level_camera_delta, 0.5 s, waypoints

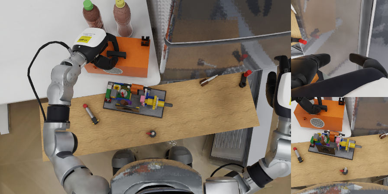R 374 610 220, 1 60 80, -4 -80 60, 37, tips -19 96 190, -19 147 198, -18 100 111, -38 101 108, -57 106 101. L -102 745 316, 63 78 1, 11 -10 99, 16, tips 10 105 187, 12 137 192, 12 102 112, 31 108 109, 49 113 101. Camera 891, 0 98 21, 100 0 0

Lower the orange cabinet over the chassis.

R500500500500500500502t500501500i500499500m500500500r500500500l500500500 L500458502502499499484t500500500i500500500m500500500r500500500
